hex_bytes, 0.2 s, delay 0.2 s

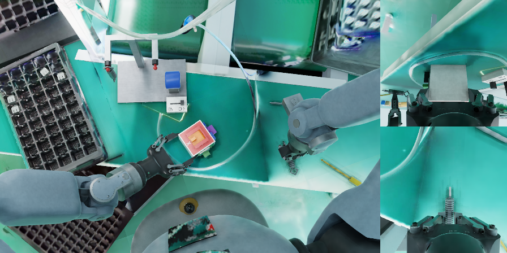R 279 1113 115, 7 98 -18, 95 -1 32, 15. L -5 1078 150, 71 52 49, -57 0 82, 72. Camera 1129, 0 98 18, 100 0 0

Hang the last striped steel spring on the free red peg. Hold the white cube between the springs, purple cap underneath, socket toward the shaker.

7E4807766800800800F687FD7FE8048008008006BB
